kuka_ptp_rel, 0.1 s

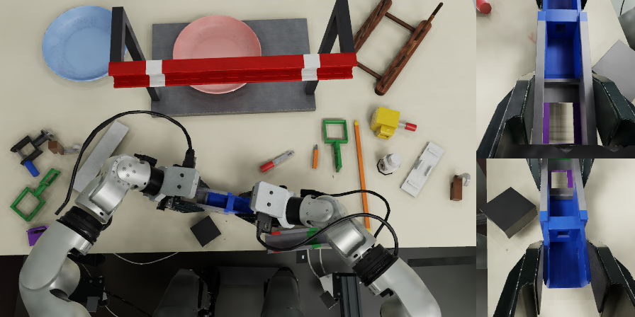R joints -39 -52 44 -6 38 20 40, 272 -26 50, 15 84 -51, 98 -18 -1, 31. L joints -59 51 -57 18 -33 3 -67, 285 52 47, -14 -75 -65, -99 17 1, 38. Camera 136 -21 830, 28 1 -96, 2 -100 0

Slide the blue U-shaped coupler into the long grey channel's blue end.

R: PTP_REL {A1 -0.13, A2 0.09, A3 0.02, A4 -0.21, A5 0.10, A6 0.32, A7 -0.18}
R: GRIP(0.0)
L: PTP_REL {A1 0.00, A2 -0.07, A3 -0.04, A4 -0.28, A5 0.01, A6 0.31, A7 0.23}
L: GRIP(0.0)
